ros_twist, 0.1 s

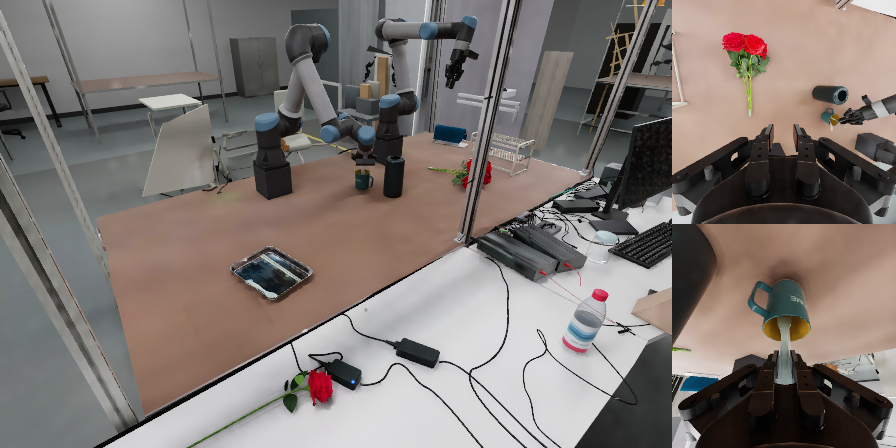R 248 1 150, -56 44 -71, -61 -79 0, 15. L 368 456 499, 1 -28 -96, 3 -96 28, 28. Camera 1535 -1110 777, -70 51 -51, 59 81 -1

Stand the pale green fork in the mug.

right_twist: {linear: {x: 0.000, y: 0.000, z: 0.000}, angular: {x: 0.00, y: 0.00, z: 0.00}}
right_gripper: {position: 0.000}
left_twist: {linear: {x: 0.000, y: 0.000, z: 0.000}, angular: {x: 0.00, y: 0.00, z: 0.00}}
left_gripper: {position: 0.028}
